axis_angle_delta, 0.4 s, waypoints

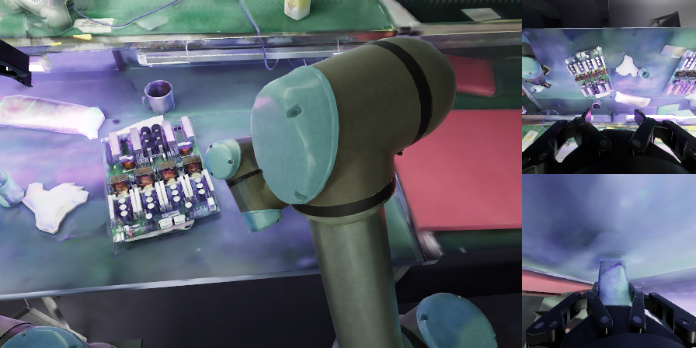R 520 -142 80, 60 -57 -56, 69 73 -1, 61. L 371 363 438, 50 -2 -87, 2 100 -1, 88. Camera -106 6 801, 59 -6 -80, -9 -100 1

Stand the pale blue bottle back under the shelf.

right position: 0.0 -0.1 1.7; rotation: -0.64 -0.03 -0.77 0.5; gripper: 2.0
